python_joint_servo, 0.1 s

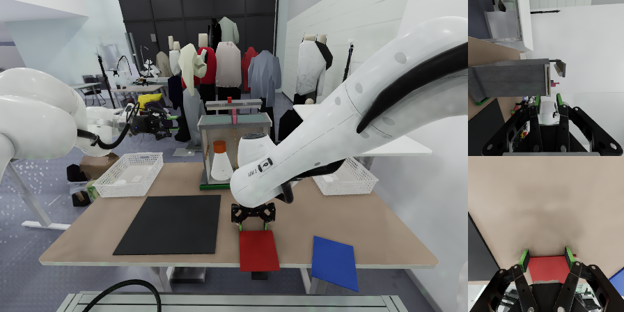R joints 64 6 -22 -134 4 139 38, 381 -73 3, 0 1 -100, 3 -100 -1, 75. L joints -14 30 30 -92 -98 75 30, 674 234 291, 5 -100 0, 0 0 100, 36. Camera -102 -43 547, 88 4 -47, 3 -100 -4
right.servo_j([1.109, 0.102, -0.385, -2.342, 0.074, 2.431, 0.671])
right.gripper.move(0.075)
left.servo_j([-0.248, 0.518, 0.519, -1.603, -1.710, 1.316, 0.521])
left.gripper.move(0.036)

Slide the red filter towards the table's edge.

right.servo_j([1.120, 0.075, -0.374, -2.372, 0.054, 2.436, 0.672])
right.gripper.move(0.076)
